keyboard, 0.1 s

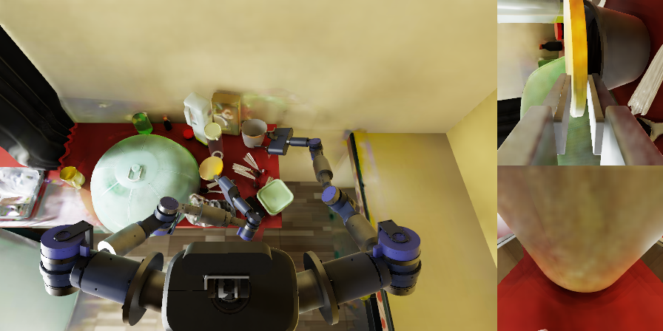R 74 1300 819, -84 44 32, 35 -1 94, 86. L -138 1247 568, -57 34 74, 21 94 -27, 11. Camera 1332, 1 89 46, 100 -1 0

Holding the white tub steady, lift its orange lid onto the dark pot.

R> x15 L> z25
